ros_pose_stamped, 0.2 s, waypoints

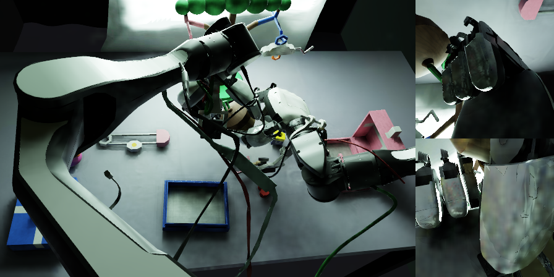R 442 22 88, 35 68 -65, -92 36 -12, 54, tips 13 111 79, 13 31 85, 21 74 13, 40 72 5, 56 71 -7. L 446 44 102, 7 -76 -65, 47 60 -65, 85, tips 20 -125 81, 23 -15 84, 20 -73 15, 36 -72 4, 53 -71 -8. Camera -5 209 702, 54 -14 -83, -9 -99 11
right_pose: {position: {x: 0.4420, y: 0.0224, z: 0.0884}, orientation: {x: -0.532, y: 0.736, z: 0.189, w: 0.373}}
right_gripper: {position: 0.0537}
right_thumb: {thumb_x: 0.0125, thumb_y: 0.1107, thumb_z: 0.0795}
right_index: {index_x: 0.0127, index_y: 0.0310, index_z: 0.0853}
right_middle: {middle_x: 0.0213, middle_y: 0.0744, middle_z: 0.0130}
right_ring: {ring_x: 0.0395, ring_y: 0.0720, ring_z: 0.0047}
right_little: {little_x: 0.0560, little_y: 0.0711, little_z: -0.0075}
left_pose: {position: {x: 0.4455, y: 0.0444, z: 0.1017}, orientation: {x: 0.204, y: 0.884, z: -0.399, w: 0.133}}
left_gripper: {position: 0.0854}
left_thumb: {thumb_x: 0.0201, thumb_y: -0.1251, thumb_z: 0.0809}
left_index: {index_x: 0.0230, index_y: -0.0146, index_z: 0.0843}
left_middle: {middle_x: 0.0199, middle_y: -0.0731, middle_z: 0.0152}
left_ring: {ring_x: 0.0360, ring_y: -0.0724, ring_z: 0.0039}
left_little: {little_x: 0.0526, little_y: -0.0710, little_z: -0.0075}

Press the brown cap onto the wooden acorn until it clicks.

right_pose: {position: {x: 0.4435, y: 0.0180, z: 0.0856}, orientation: {x: -0.529, y: 0.739, z: 0.185, w: 0.374}}
right_gripper: {position: 0.0075}
right_thumb: {thumb_x: 0.0126, thumb_y: 0.1108, thumb_z: 0.0794}
left_pose: {position: {x: 0.4463, y: 0.0465, z: 0.1035}, orientation: {x: 0.202, y: 0.885, z: -0.398, w: 0.134}}
left_gripper: {position: 0.0912}
